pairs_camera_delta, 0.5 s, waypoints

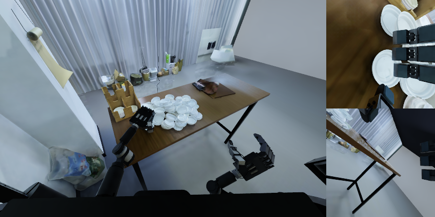R 456 207 664, -1 -34 94, -100 0 -1, 114, tips -112 -40 144, -161 -173 131, -137 -196 131, -110 -215 123. L -96 130 827, -2 68 73, -23 -72 66, 28, tips -111 68 129, -100 101 127, -75 119 127, -52 137 120. Base. Camera 685, 0 -74 -67

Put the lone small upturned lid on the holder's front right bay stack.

R: position x=+0 y=+0 z=+0 rotation rx=+0.0 ry=+0.0 rz=+0.1 index index_x=+0 index_y=+0 index_z=+0 middle middle_x=+1 middle_y=+1 middle_z=+0 | L: position x=+6 y=+22 z=+12 rotation rx=+0.3 ry=-0.1 rz=+0.1 grip=-1 thumb thumb_x=+0 thumb_y=+0 thumb_z=+0 index index_x=+0 index_y=+0 index_z=+0 ring ring_x=+0 ring_y=+0 ring_z=+0 | base forward=+0 left=+0 turn_left=+0.0
